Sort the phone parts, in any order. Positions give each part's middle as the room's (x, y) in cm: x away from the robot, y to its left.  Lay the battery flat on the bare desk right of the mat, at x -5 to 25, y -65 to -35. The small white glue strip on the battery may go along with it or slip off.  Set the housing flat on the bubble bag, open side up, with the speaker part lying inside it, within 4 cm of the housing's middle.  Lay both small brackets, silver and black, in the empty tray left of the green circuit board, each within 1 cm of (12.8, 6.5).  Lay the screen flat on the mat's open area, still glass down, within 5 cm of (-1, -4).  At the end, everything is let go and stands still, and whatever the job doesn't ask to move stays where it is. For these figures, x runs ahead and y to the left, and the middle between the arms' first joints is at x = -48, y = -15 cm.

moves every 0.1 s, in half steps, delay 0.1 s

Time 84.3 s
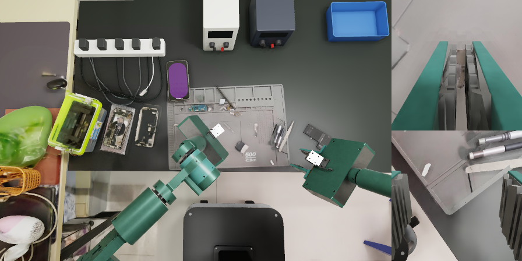C582 R568676254467592523557500582044e642620189 L505696277525594525568501427005e448609202

L377504600509436490500e477500511
L400504571508450492500e482500507
L442502539504472494500e488502503
L477502513502490498500e496500502
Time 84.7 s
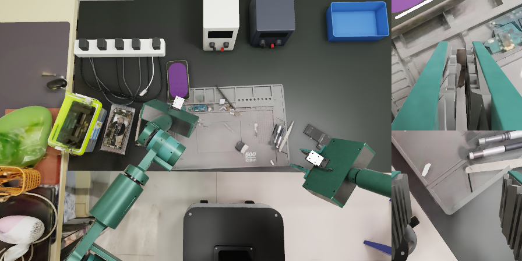C582 R568676254467592523557500582044e642620189 L480697297516590540593500463005e443609204

hold
hold
hold
hold
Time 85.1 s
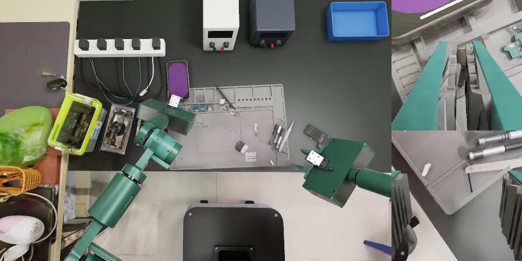C582 R568676254467592523557500582044e642620189 L478697298515590541594500466005e442609204

L500504500
L500508500
L502508500
L500508500
L500506500
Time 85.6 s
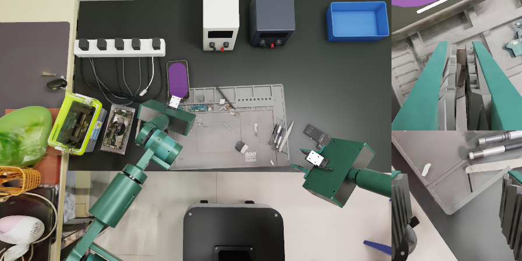C582 R568676254467592523557500582044e642620189 L478699298515590541594500466005e443609204

L500508500
L500508500
L502506500
L502504500
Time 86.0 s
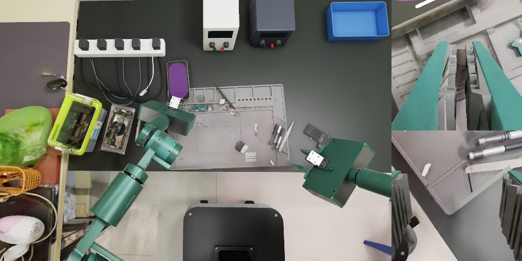C582 R568676254467592523557500582044e642620189 L478701298515590541594500466005e444608205

hold
hold
hold
L500502500
hold
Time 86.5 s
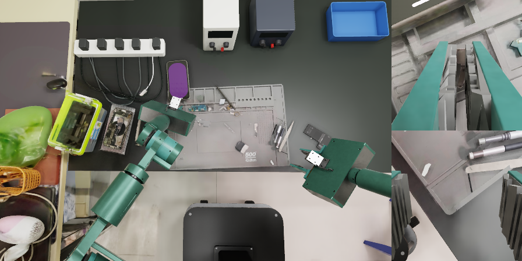C582 R568676254467592523557500582044e642620189 L478701298515590541594500466005e444608205

L500502502
L500504502
L502502500500500500514
L502500500500500500507
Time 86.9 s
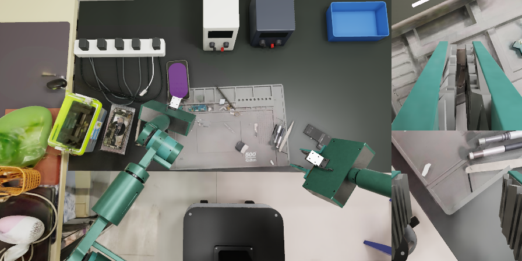C582 R568676254467592523557500582044e642620189 L478702298515590541594500466009e445607205

hold
hold
hold
hold
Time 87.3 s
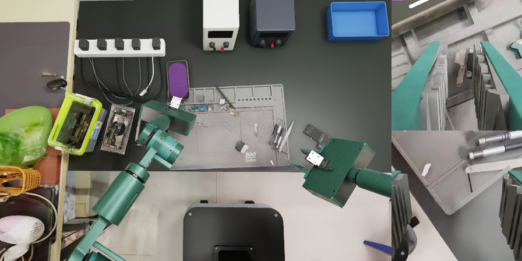C582 R568676254467592523557500582044e642620189 L478702298515590541594500466013e445607205

hold
L500492500500500500540
L500482500500500500540
L498480500500500500540
L498480500498500500540
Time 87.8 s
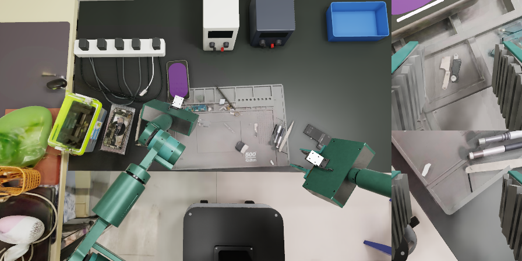C582 R568676254467592523557500582044e642620189 L480699298516590541594499465039e444608205

L498480500498500500535
L500478500500500500523
L500488500500500500512
hold
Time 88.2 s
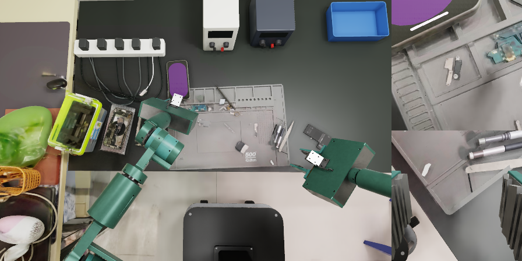C582 R568676254467592523557500582044e642620189 L480694298517590540594499465079e442609204

hold
hold
L483506489498496500500e490508493
L442514465488486501500e467520482
L397522437478478505500e445528473
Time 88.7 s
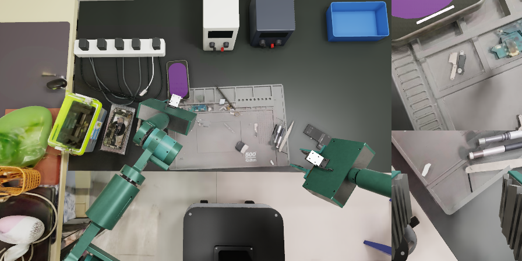C582 R568676254467592523557500582044e642620189 L477695296515591539595498467080e440611203

L372518421476474507500e434532464
L380510424478476507500e440528465
L419504448486484505500e461516478
L469502480494494502500e484506491
